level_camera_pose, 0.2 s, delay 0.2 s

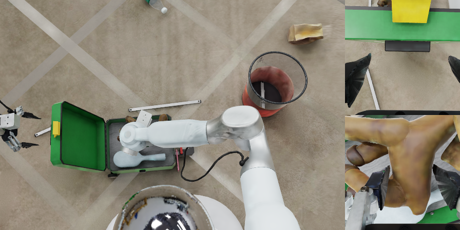R -129 1279 315, -2 97 24, 92 11 -36, 52. L -458 1047 274, 62 78 5, 9 -1 -100, 92. Camera 1425, 0 95 30, 100 0 0
R468820329498597524592511464052 L385762318562578505509499400092

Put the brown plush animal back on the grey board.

R467834328498597524592511463020
